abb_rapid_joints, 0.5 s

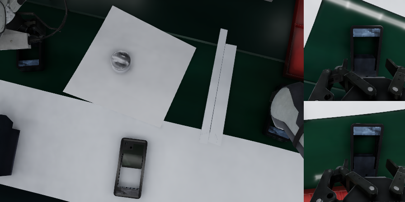R joints 1 27 -6 -118 6 145 -4, 591 -364 55, 0 0 -100, 12 99 0, 88. L joints 3 32 11 -108 -8 138 0, 610 447 54, -3 -1 -100, -30 95 0, 88. Camera 346 -15 898, 20 5 -98, 24 -97 0
T_ROB_R: MoveAbsJ [0.5,27.0,-6.5,-117.7,5.6,144.5,-4.0], vmax, fine, tool0;
T_ROB_R: g_MoveTo 88.4;
T_ROB_L: MoveAbsJ [2.8,32.5,10.7,-108.0,-8.4,138.1,-0.5], vmax, fine, tool0;
T_ROB_L: g_MoveTo 88.4;

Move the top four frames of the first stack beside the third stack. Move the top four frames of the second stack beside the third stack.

T_ROB_R: MoveAbsJ [0.1,29.1,-6.1,-116.7,5.8,145.6,-4.2], vmax, fine, tool0;
T_ROB_L: MoveAbsJ [3.2,35.1,10.5,-105.9,-9.0,138.4,-0.5], vmax, fine, tool0;
